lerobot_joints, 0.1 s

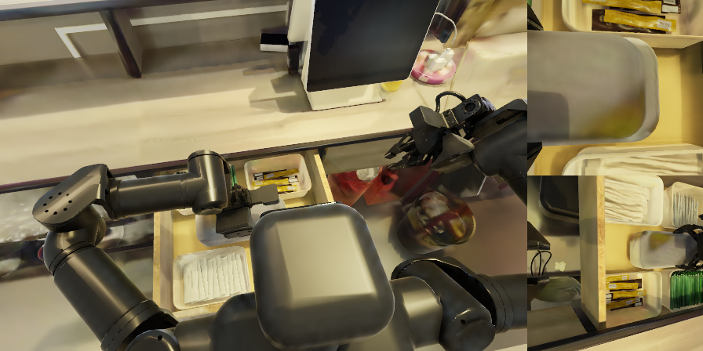R joints 44 -80 -59 -124 -31 31 85, 346 -339 119, 10 52 -85, 99 -5 9, 24. L joints 90 140 81 -128 76 70 -3, 339 63 -89, 11 -25 -96, -99 1 -11, 96. Camera 5 69 745, 49 -9 -87, -17 -98 0
{"right_j1.pos": 43.7, "right_j2.pos": -80.4, "right_j3.pos": -58.6, "right_j4.pos": -123.8, "right_j5.pos": -31.4, "right_j6.pos": 31.0, "right_j7.pos": 84.9, "right_grip.pos": 22, "left_j1.pos": 90.2, "left_j2.pos": 139.9, "left_j3.pos": 81.3, "left_j4.pos": -128.4, "left_j5.pos": 76.3, "left_j6.pos": 69.8, "left_j7.pos": -2.9, "left_grip.pos": 92}

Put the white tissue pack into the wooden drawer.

{"right_j1.pos": 43.7, "right_j2.pos": -80.4, "right_j3.pos": -58.6, "right_j4.pos": -123.8, "right_j5.pos": -31.4, "right_j6.pos": 31.0, "right_j7.pos": 84.9, "right_grip.pos": 23, "left_j1.pos": 91.9, "left_j2.pos": 140.4, "left_j3.pos": 80.4, "left_j4.pos": -128.2, "left_j5.pos": 75.5, "left_j6.pos": 69.5, "left_j7.pos": -1.0, "left_grip.pos": 67}
